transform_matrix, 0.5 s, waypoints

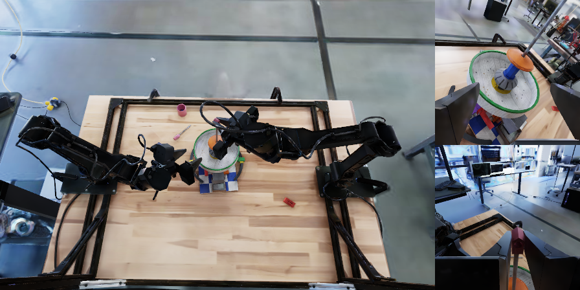R 77 5 347, 61 75 -26, 77 -64 0, 12. L 21 93 216, 61 -71 -35, -56 -70 45, 79. Camera -314 6 1024, 42 0 -91, 1 -100 1
right matrix: 0.166 0.771 0.614 0.077 0.195 -0.636 0.746 0.005 0.967 -0.004 -0.256 0.347; gripper: 0.012
left matrix: 0.563 -0.562 0.606 0.021 0.076 -0.695 -0.715 0.093 0.823 0.449 -0.348 0.216; gripper: 0.079

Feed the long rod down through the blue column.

right matrix: 0.166 0.771 0.615 0.077 0.195 -0.637 0.746 0.005 0.967 -0.004 -0.256 0.336; gripper: 0.000
left matrix: 0.564 -0.562 0.606 0.021 0.076 -0.695 -0.715 0.093 0.822 0.449 -0.349 0.216; gripper: 0.080
